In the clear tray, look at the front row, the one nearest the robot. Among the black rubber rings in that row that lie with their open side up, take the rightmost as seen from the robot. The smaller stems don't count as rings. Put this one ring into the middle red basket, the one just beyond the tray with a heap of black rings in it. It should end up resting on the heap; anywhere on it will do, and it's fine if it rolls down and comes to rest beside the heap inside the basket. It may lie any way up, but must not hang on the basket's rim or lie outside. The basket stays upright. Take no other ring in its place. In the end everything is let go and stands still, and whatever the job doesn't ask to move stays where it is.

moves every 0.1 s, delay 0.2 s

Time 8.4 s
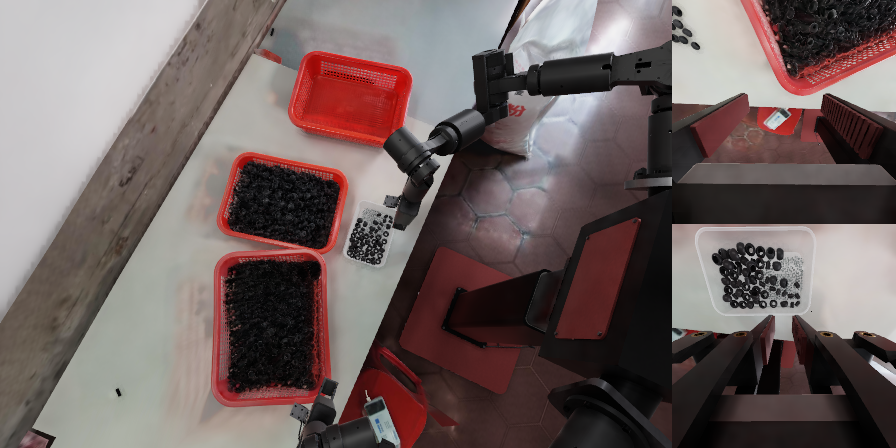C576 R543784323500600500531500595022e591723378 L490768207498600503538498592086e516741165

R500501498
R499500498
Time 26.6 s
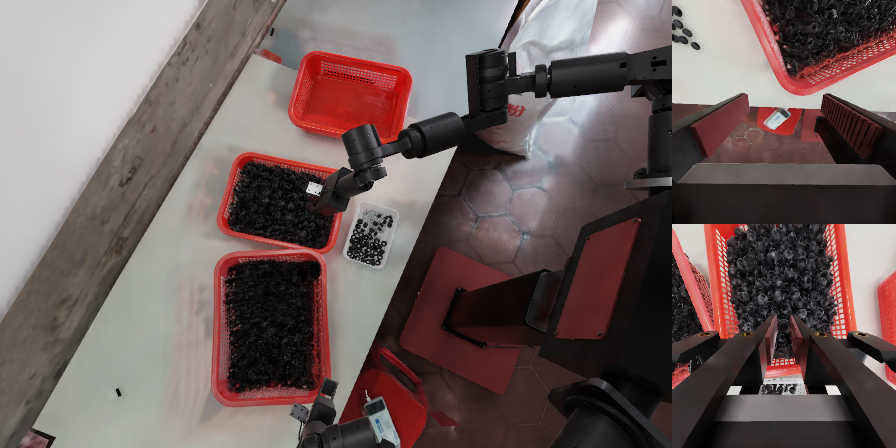C576 R482778334463592513532500595017e583706366 L490768207498600503538498592086e516741165

R492504502500500502500
R492503502
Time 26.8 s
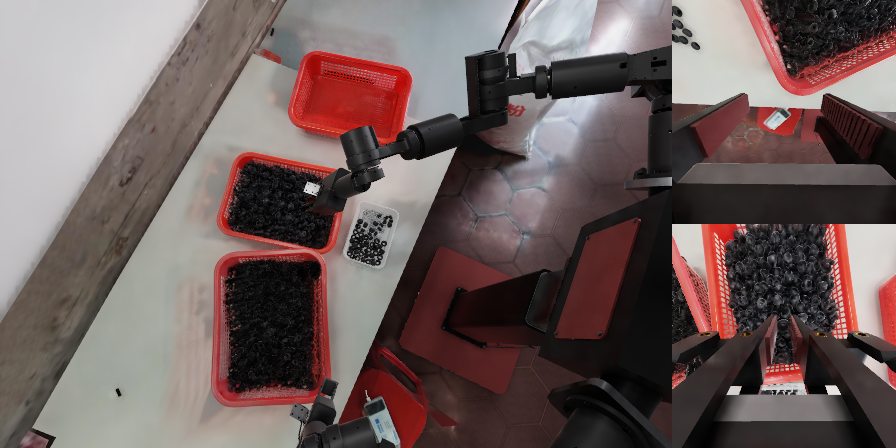C576 R480779334461591513533500595017e582705365 L490768207498600503538498592086e516741165

R493503502501499501500
R494502502
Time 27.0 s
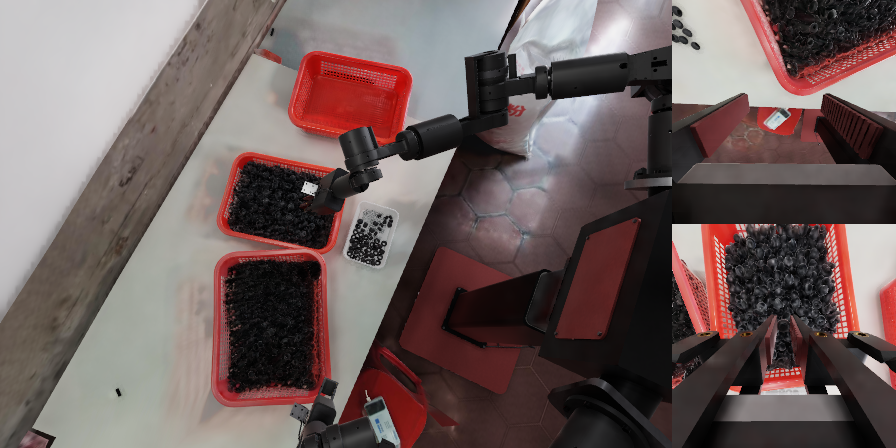C576 R478779334460591513533501595017e582705364 L490768207498600503538498592086e516741165

R495502501501500501500
R496501501
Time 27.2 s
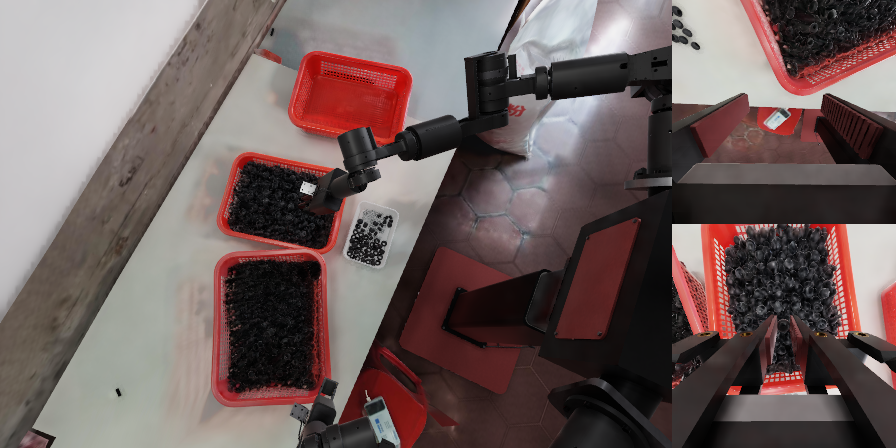C576 R477780335460591514532500595017e582705364 L490768207498600503538498592086e516741165

R497502501
R497503501
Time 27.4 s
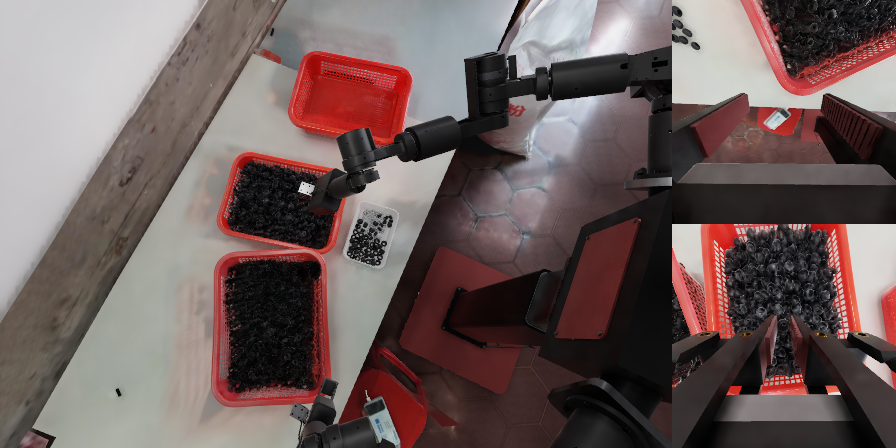C576 R476781335459590514532500595017e582704363 L490768207498600503538498592086e516741165

R497503500
R497503500
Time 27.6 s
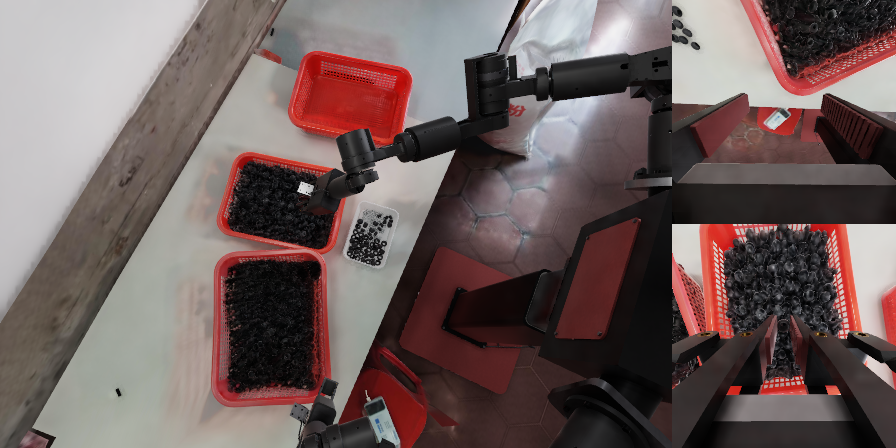C576 R476781336459590514532500595017e582704363 L490768207498600503538498592086e516741165

R497502500
R498502500
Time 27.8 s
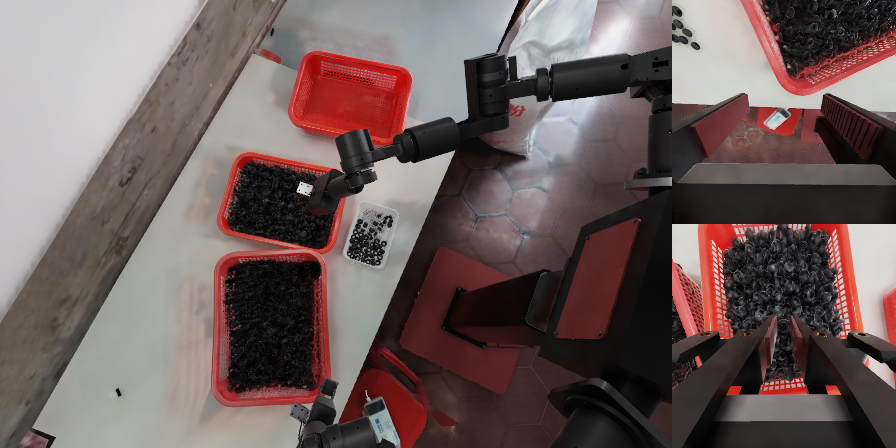C576 R475782336459590514532500595017e582704362 L490768207498600503538498592086e516741165

R498502500
R498502501
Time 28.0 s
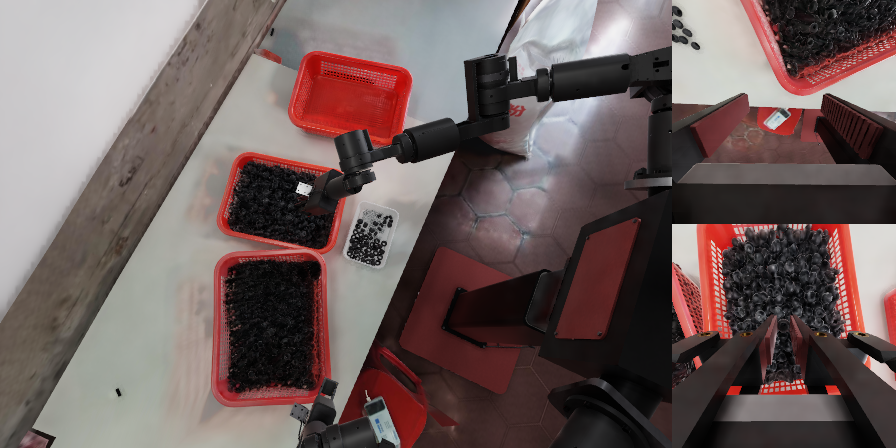C576 R474783336459590514532500595017e582703361 L490768207498600503538498592086e516741165

R498501501
R498501500
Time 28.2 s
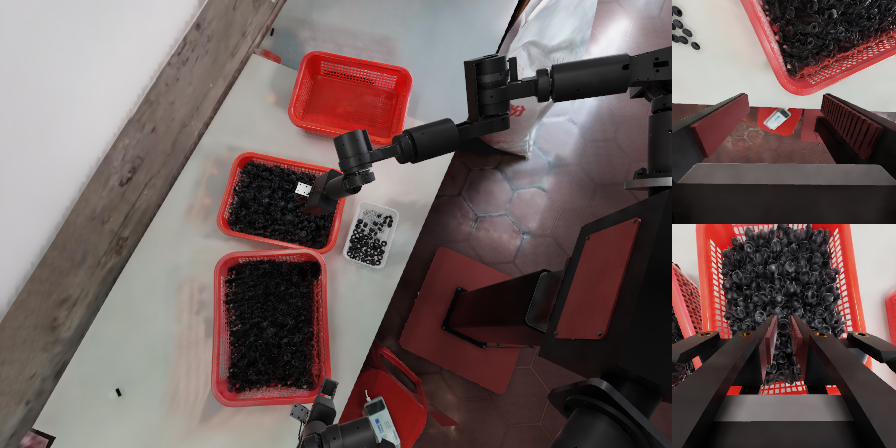C576 R474783336459590514532500595017e582703361 L490768207498600503538498592086e516741165

R499501500
R499502500
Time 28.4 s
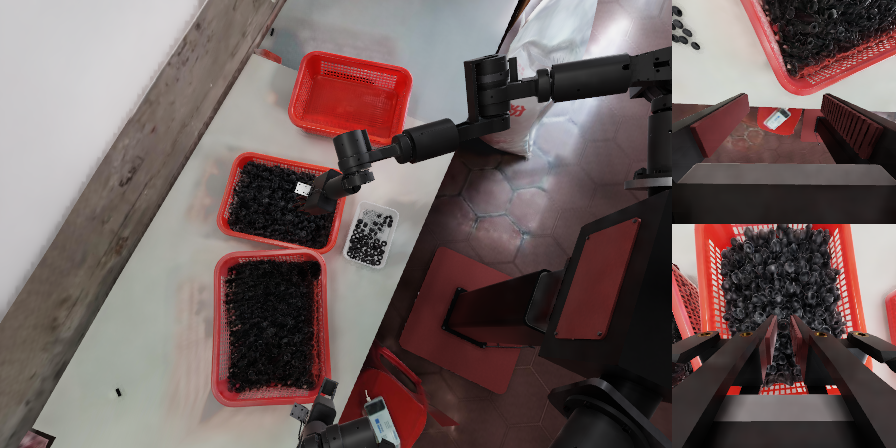C576 R474783336459590514532500595017e582703361 L490768207498600503538498592086e516741165

R498502500
R498502500
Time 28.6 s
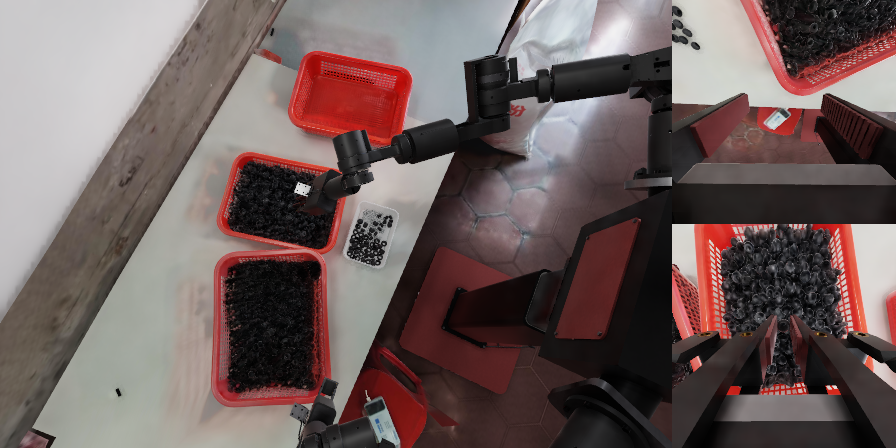C576 R474784336459590514532500595017e582703360 L490768207498600503538498592086e516741165

R498501500
R498501500
